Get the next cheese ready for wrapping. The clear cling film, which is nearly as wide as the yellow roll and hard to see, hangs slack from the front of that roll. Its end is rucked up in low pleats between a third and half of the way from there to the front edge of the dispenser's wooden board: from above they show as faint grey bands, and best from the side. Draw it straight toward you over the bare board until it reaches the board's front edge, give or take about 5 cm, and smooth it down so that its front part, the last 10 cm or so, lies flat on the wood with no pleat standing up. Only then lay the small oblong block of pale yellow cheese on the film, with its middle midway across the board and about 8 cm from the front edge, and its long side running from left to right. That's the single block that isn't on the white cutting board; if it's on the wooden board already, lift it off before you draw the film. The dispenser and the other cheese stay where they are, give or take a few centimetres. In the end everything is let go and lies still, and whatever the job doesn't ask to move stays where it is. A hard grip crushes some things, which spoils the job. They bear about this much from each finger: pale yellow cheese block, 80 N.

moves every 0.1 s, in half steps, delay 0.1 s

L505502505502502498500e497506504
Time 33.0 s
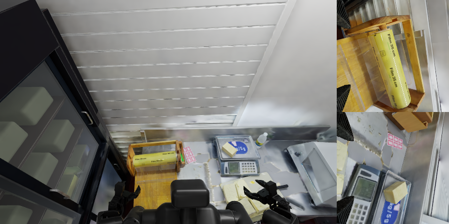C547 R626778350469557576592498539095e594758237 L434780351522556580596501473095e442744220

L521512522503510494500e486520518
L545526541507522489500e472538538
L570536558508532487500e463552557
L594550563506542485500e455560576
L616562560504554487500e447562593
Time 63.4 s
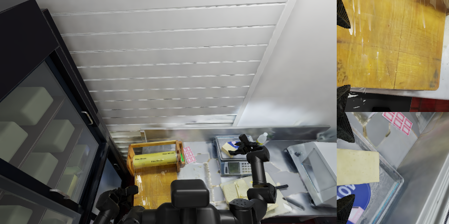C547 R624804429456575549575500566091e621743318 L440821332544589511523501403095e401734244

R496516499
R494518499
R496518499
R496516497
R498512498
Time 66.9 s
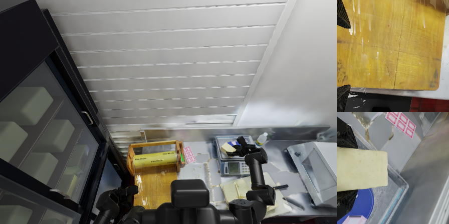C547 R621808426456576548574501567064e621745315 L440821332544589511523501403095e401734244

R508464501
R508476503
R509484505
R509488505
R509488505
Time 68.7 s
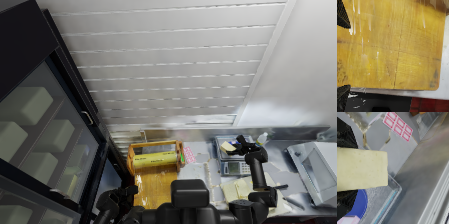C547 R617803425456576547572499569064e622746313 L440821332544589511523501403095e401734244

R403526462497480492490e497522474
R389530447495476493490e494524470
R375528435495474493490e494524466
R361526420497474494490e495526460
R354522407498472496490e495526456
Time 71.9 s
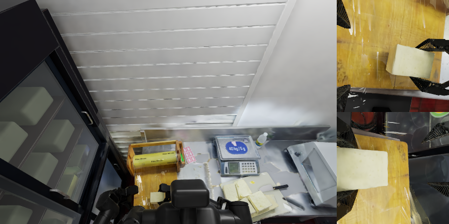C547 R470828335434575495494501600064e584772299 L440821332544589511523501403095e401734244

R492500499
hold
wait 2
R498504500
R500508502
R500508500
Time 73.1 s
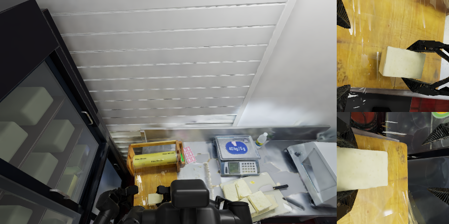C547 R468831334434575495492500600064e583772300 L440821332544589511523501403095e401734244

R502508502
R502510500
R502510500
R504510498
R502506498
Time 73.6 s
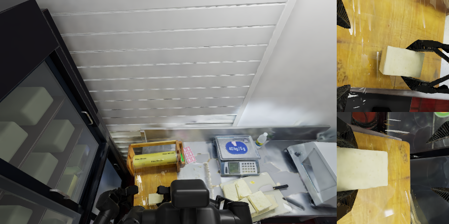C547 R468833335434575495492500600064e583771301 L440821332544589511523501403095e401734244

R501504496e505496509
Re505496509
R504502501
hold
hold
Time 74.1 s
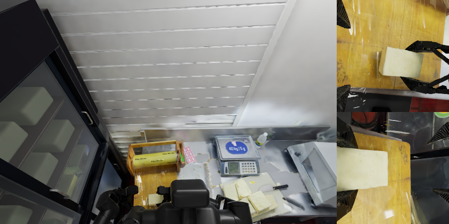C547 R468833334434575495492500600064e584771302 L440821332544589511523501403095e401734244

hold
R502500502500500500532
R502500502500500500532
R500500500500500500527
R502504498500500498512
R502504498
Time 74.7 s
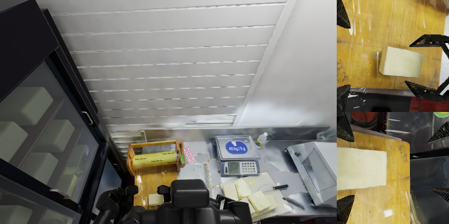C547 R468833335434575495492500600094e584771302 L440821332544589511523501403095e401734244

hold
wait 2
R504490500
R510478501
R512472503
R513480504
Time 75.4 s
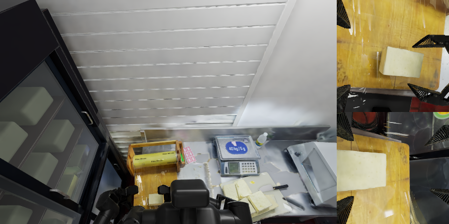C547 R469831334434575494492500600095e585771302 L440821332544589511523501403095e401734244

R513480504
R513476504
R513472504
R514472502
R514474502e518490514
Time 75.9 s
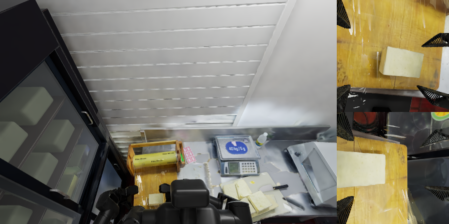C547 R472824334434575495492500600095e588770304 L440821332544589511523501403095e401734244

R512476503e518490514
R515474506
R514474502
R515472504
R510480503
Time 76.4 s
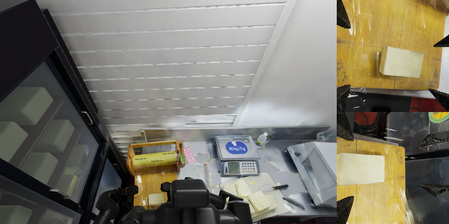C547 R476818335435575495492500600095e591768306 L440821332544589511523501403095e401734244

R504490501
hold
hold
hold
hold
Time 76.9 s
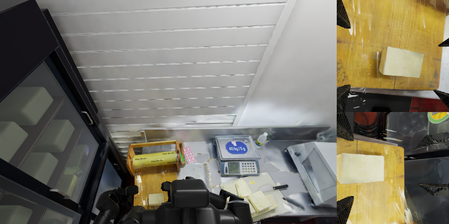C547 R476817335434575495492500600095e591768306 L440821332544589511523501403095e401734244

hold
hold
hold
hold
hold
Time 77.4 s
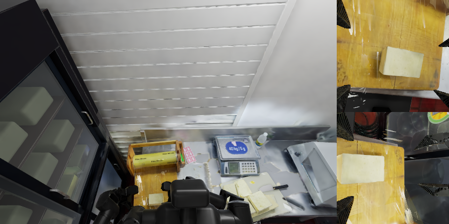C547 R476817335434575495492500600095e591768306 L440821332544589511523501403095e401734244

hold
hold
hold
hold
hold
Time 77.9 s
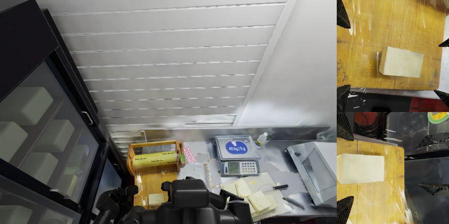C547 R476817335434575495492500600095e591768306 L440821332544589511523501403095e401734244

done
